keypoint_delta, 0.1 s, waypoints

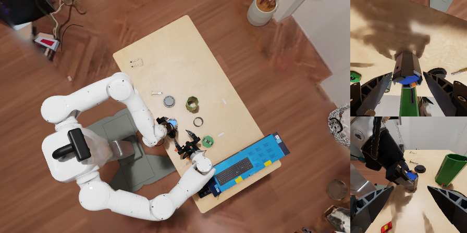R 37 1297 66, -50 50 70, 81 0 59, 82. L -18 1346 144, 36 87 35, -68 -1 73, 72. Camera 1407, 0 99 14, 100 0 0

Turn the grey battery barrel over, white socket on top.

R500500500497500497504500503 L499505502505502495498500500
